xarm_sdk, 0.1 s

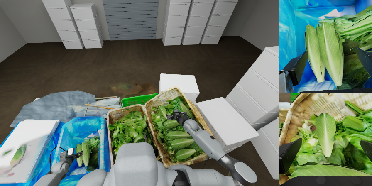R 547 -329 630, 76 21 -62, 26 -97 0, 99. L 276 548 476, 57 10 -82, 18 -98 0, 79. Camera -78 -18 1616, 68 -1 -73, -4 -100 -2
right.set_servo_cartesian([547.4, -328.8, 630.1, -179.7, -51.7, 14.8])
right.set_gripper_position(835)
left.set_servo_cartesian([276.2, 547.5, 476.4, 179.7, -35.3, 10.5])
left.set_gripper_position(669)

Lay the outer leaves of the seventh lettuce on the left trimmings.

right.set_servo_cartesian([572.7, -322.0, 618.3, -183.4, -44.4, 17.6])
right.set_gripper_position(780)
left.set_servo_cartesian([276.3, 547.4, 476.4, 179.6, -35.3, 10.4])
left.set_gripper_position(670)
